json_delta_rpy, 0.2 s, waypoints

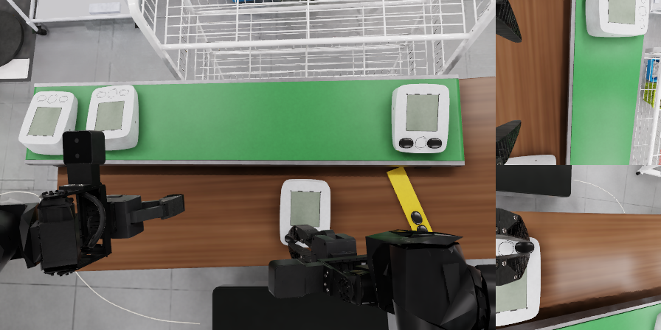R 319 -1 87, 25 45 -86, 97 -5 25, 15. L 400 234 179, 30 -18 -94, -4 -98 17, 98. Camera 309 -12 905, 19 11 -98, -2 -99 -12

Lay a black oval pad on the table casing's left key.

{"right": {"position": {"x": 3.3, "y": -0.3, "z": -4.8}, "rotation": {"roll": -0.1, "pitch": -0.1, "yaw": -0.2}, "grip": 0.12}, "left": {"position": {"x": 0.0, "y": 0.1, "z": 0.0}}}
